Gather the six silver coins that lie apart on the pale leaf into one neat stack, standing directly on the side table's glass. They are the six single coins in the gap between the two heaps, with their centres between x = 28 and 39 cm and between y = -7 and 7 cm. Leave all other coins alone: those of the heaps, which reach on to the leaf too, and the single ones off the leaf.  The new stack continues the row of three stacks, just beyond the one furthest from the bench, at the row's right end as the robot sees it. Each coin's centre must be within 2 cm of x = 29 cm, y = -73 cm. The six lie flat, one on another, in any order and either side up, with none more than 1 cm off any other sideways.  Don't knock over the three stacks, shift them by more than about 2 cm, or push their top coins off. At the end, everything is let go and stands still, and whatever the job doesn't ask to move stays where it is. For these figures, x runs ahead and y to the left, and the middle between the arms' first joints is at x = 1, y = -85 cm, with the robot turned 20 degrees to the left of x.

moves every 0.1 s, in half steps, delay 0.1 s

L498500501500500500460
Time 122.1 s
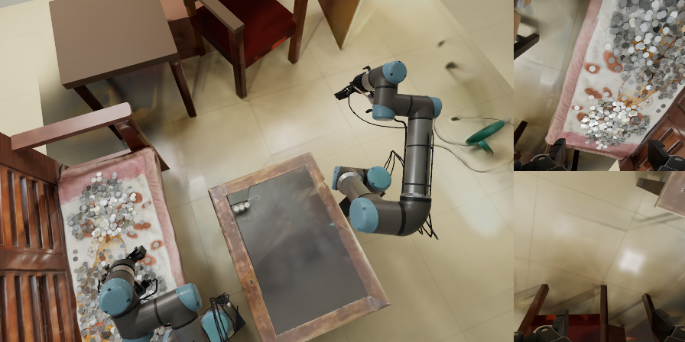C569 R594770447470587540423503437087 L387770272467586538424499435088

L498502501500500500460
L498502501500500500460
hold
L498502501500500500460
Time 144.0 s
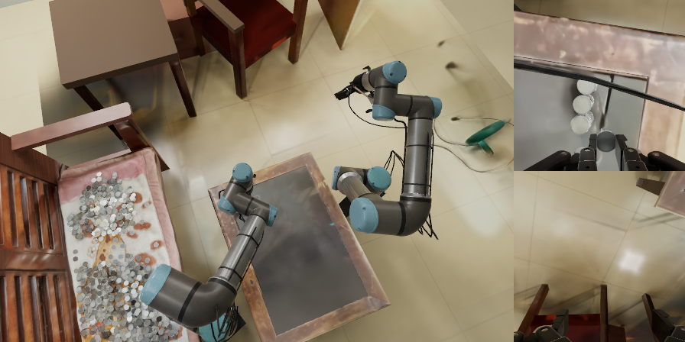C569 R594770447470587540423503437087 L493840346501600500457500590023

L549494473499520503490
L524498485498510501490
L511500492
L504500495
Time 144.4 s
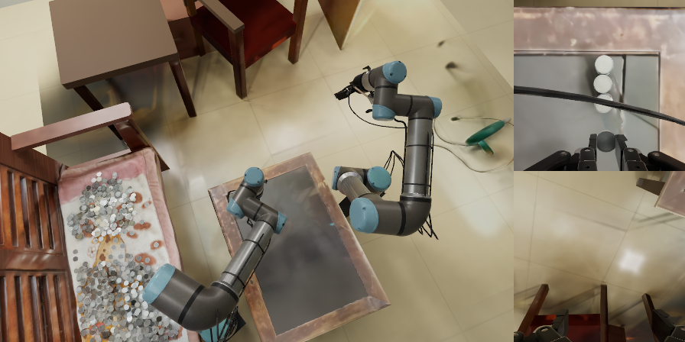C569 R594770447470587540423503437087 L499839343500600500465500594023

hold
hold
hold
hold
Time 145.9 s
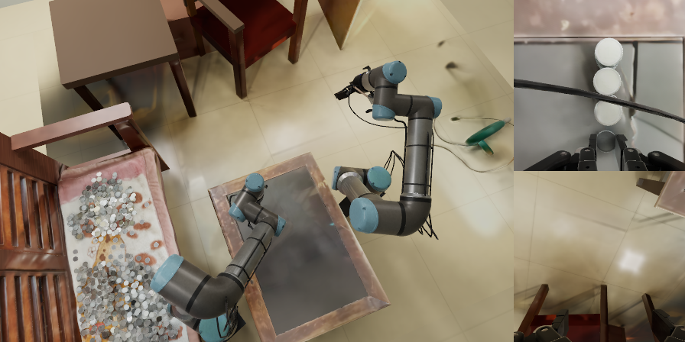C569 R594770447470587540423503437087 L500855343500600500465500594023

L500502500
L500500500
hold
hold
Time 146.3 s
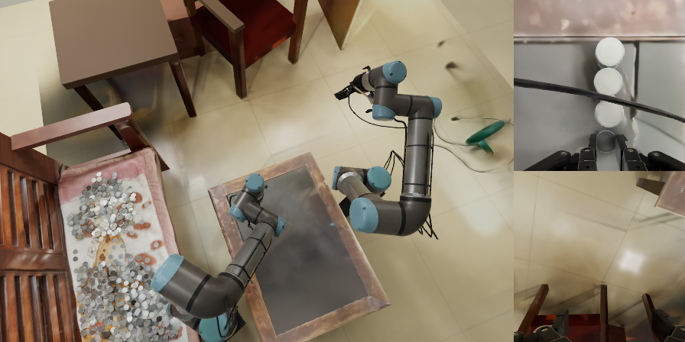C569 R594770447470587540423503437087 L500856343500600499465501594023

hold
L498500501
L498502501
L498504501
L498506501
L500508500
L500508500
L500508500
L500510500
L500510500
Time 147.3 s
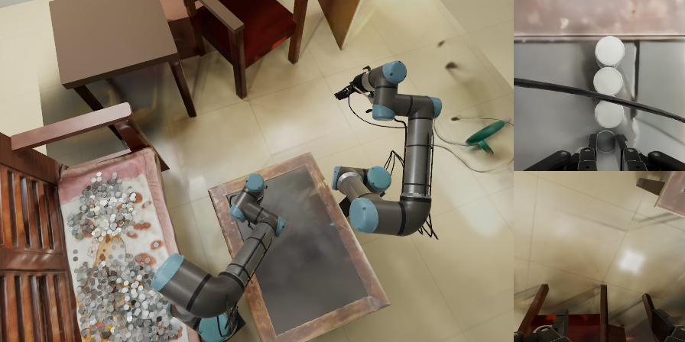C569 R594770447470587540423503437087 L500857343500600499465501594023

L500510500
L498508501
L498506501
L498504501
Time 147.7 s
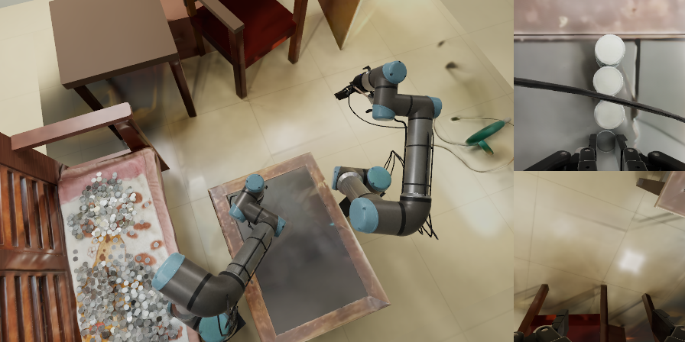C569 R594770447470587540423503437087 L500858343500600499465501594023

L499502498
hold
L499502498
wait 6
L500496500
hold
hold
hold
hold
L501496502500500500514
L501496502502500499509
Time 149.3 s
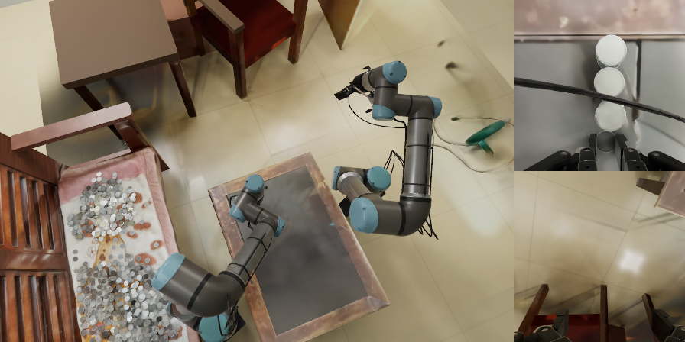C569 R594770447470587540423503437087 L500858342500600499465501594023

L501498502502500499509
L500500500502500499509
L500488500500500500509
L499478498
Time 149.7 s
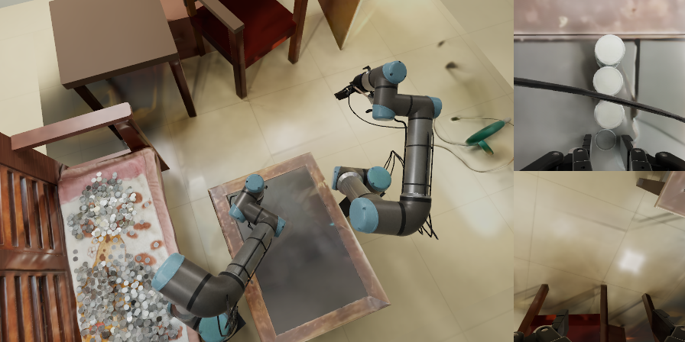C569 R594770447470587540423503437087 L500857343500600500465500594032

L499448498
L500420500
L500408500
L500404500
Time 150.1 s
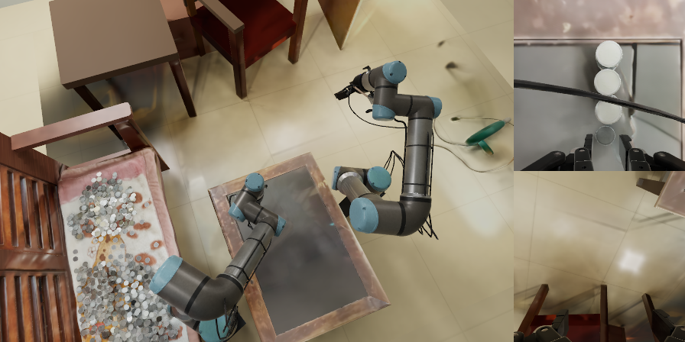C569 R594770447470587540423503437087 L500852343500600500465500594032

L500418500
L500430500
L500452500
L499470498
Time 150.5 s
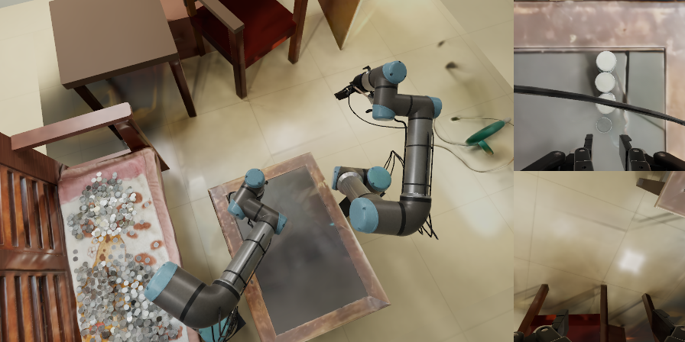C569 R594770447470587540423503437087 L500841343500600500465500594032

L499484498
L499494498
L500498500
hold
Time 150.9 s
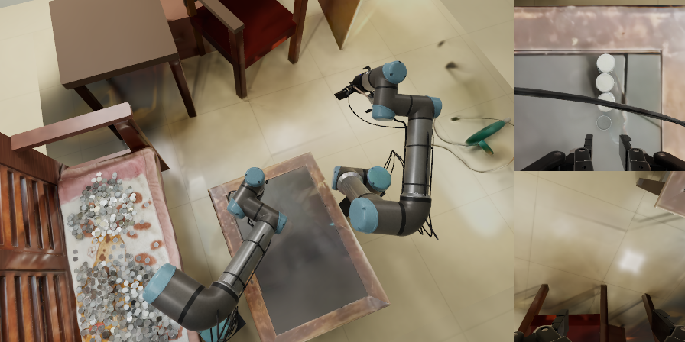C569 R594770447470587540423503437087 L500839343500600500465500594032

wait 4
L491502505500498500500
L467506515500490500500
L428512532500478500500
L381520548500462500500
L328528565500444500500
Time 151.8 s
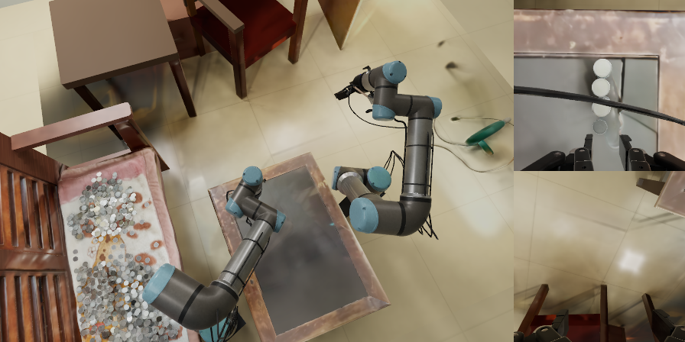C569 R594770447470587540423503437087 L496839344500600499462501592032

L273536572500428500500
L310530557500440500500
L272536552500430500500
L232542542502420499500
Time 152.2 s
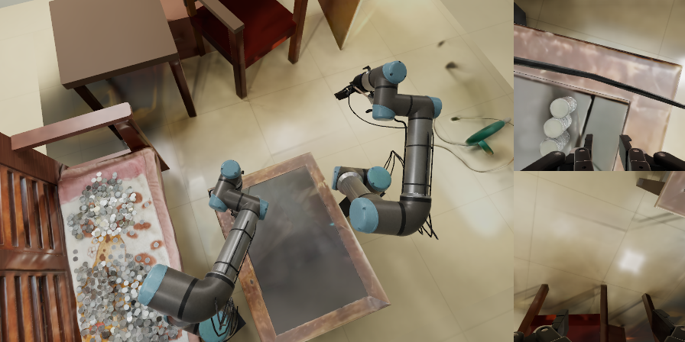C569 R594770447470587540423503437087 L471844353500600499438501578032

L278534531502434499500
L229542516500422500500
L299532506500442500500
L246540489500428500500
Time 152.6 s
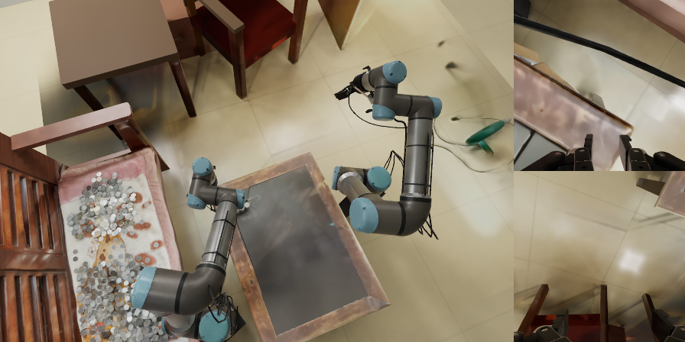C569 R594770447470587540423503437087 L441848356500600500417501556032

L196548463500414500500
L247540464500428500500
L205548436501416502500
L282536445501438502500
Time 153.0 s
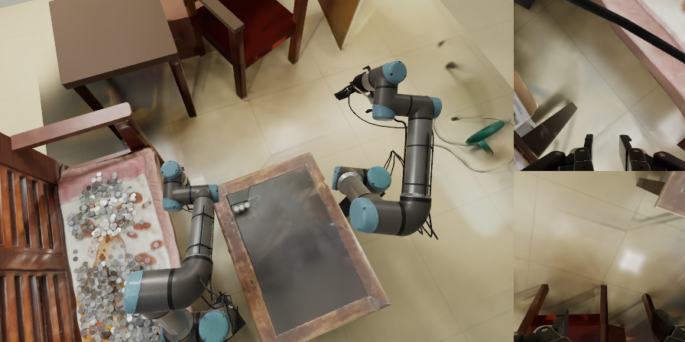C569 R594770447470587540423503437087 L410853353500600499404501528032

L243544415501426502500
L307534429500444500500
L267544396500430500500
L240550363500420500500
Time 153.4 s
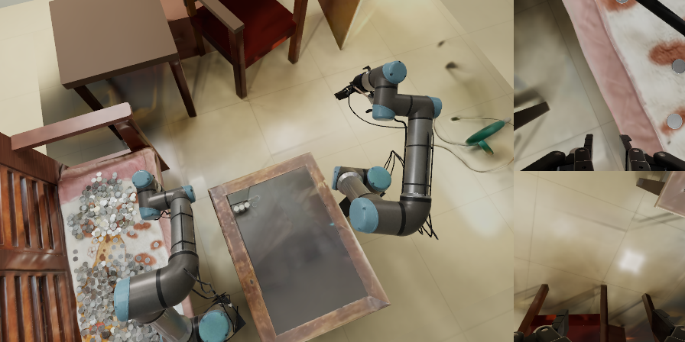C569 R594770447470587540423503437087 L385857346500600500400500503032

L287542383500434500500
L272546355500428500500
L278548336500426500500
L327538368500442500500
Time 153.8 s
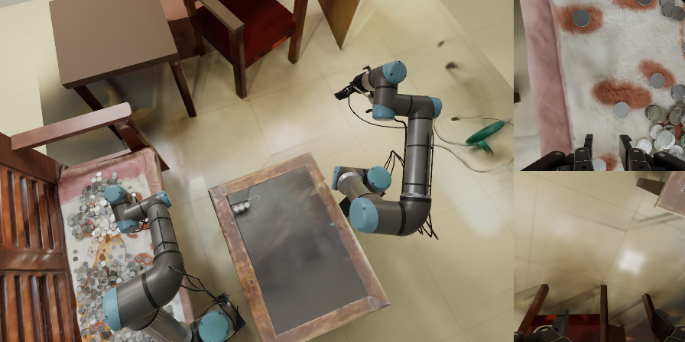C569 R594770447470587540423503437087 L354863329500600499404500471032

L332538356502442499500
L349536359502446499500
L367534367502452499500
L396528390500462500500
